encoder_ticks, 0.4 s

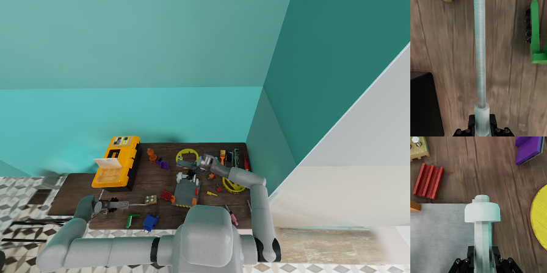R joints 83 9 -93 -72 55 48 32, 456 140 127, 6 50 -86, 99 -13 0, 24. L joints -7 117 58 -90 -15 -23 -26, 269 614 81, 27 -2 -96, -96 -1 -27, 18. Camera -48 -1 1192, 64 1 -77, 0 -100 -1
2990,2154,990,1229,2678,2595,2411,24,1964,3377,2704,1020,1881,1788,1748,18

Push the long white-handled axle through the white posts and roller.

2990,2154,990,1229,2678,2595,2411,0,1887,3394,2748,921,1930,1816,1865,0
